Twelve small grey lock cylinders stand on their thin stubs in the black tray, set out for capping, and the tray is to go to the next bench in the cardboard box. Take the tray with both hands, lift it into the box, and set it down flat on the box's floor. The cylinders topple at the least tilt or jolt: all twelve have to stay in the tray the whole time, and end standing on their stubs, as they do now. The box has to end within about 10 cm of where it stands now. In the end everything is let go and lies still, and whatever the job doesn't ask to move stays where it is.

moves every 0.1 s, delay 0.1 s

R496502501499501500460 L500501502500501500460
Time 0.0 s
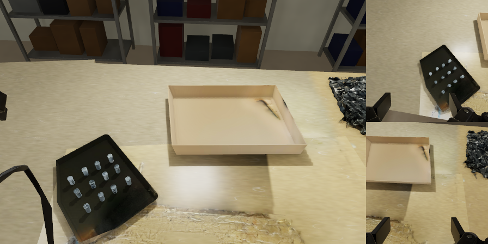C546 R592581337497588547600501503088e581535186 L413582331497588547600501505087e438533182

R492504502499502500460 L500502503499502500460
R479510504497505501460 L499505508498504501460
R467515507496508502460 L499508512497506501460
R450523511494511503466 L498513520495510502463
R438529514493514504476 L497516527494513502472
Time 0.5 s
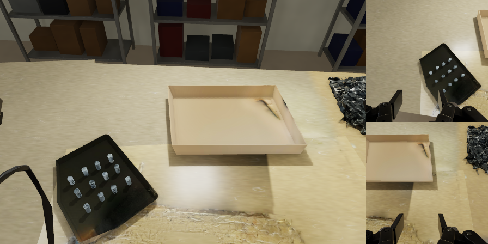C546 R585585337499590544600502496044e579532189 L413584332497589545600502502049e437530185

R427536515492516504487 L497520533493515502481
R420540515491518504500 L495523538491517502490
R416542512491519505500 L495526541491518503500
R414541511490519505500 L494528542490518503500
R413540509490518506500 L493530543490518504500
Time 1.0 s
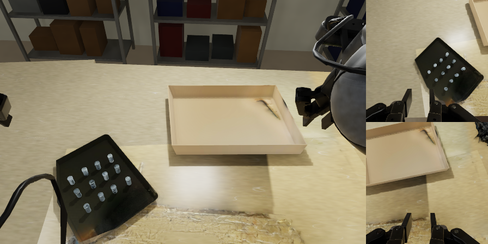C546 R558599340504594534596505474031e575523200 L413593341503593537598503482030e430520199

R411539508490518506500 L492532543490518504500
R410540505490518507500 L492534543491518504500
R409541502490518507500 L491536543491518504500
R410541500489518507500 L492538543491518504500
R411541498489518506500 L492540543491518504500
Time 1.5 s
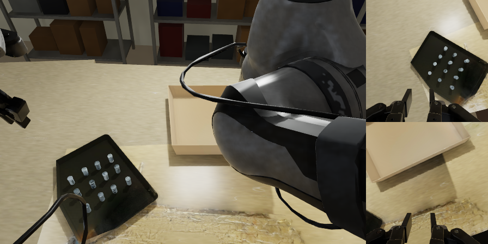C546 R527614339506597524588506453031e569513219 L412606352506597525592504462030e425510222

R411541495489518507500 L493543543491518504500
R410541493490517507500 L494545544491518503500
R411541490491516506500 L494547544491518503500
R410541487491516506500 L494549544491518503500
R409541483490515507500 L494551545492517503500
